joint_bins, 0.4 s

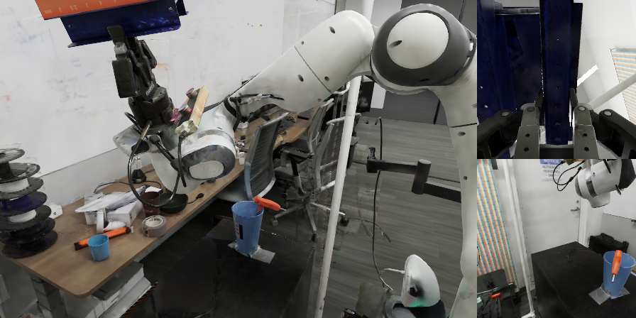R joints -23 25 29 -111 139 56 -7, 607 158 590, 0 35 94, -41 86 -32, 27. Camera 192 527 581, 45 -81 -37, -88 -48 0

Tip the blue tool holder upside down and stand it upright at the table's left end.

134 105 106 119 65 164 103 1
